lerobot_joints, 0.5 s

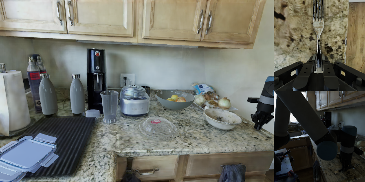R joints -230 -63 118 -146 -89 -30, 441 -309 25, 2 0 -100, -34 -94 0, 10. Camera 106 666 431, 87 -41 -29, -41 -91 5
{"j1.pos": -229.7, "j2.pos": -63.0, "j3.pos": 118.1, "j4.pos": -145.6, "j5.pos": -89.4, "j6.pos": -30.0, "grip.pos": 12}

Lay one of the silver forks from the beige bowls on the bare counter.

{"j1.pos": -229.8, "j2.pos": -65.0, "j3.pos": 117.6, "j4.pos": -143.0, "j5.pos": -89.4, "j6.pos": -29.5, "grip.pos": 25}
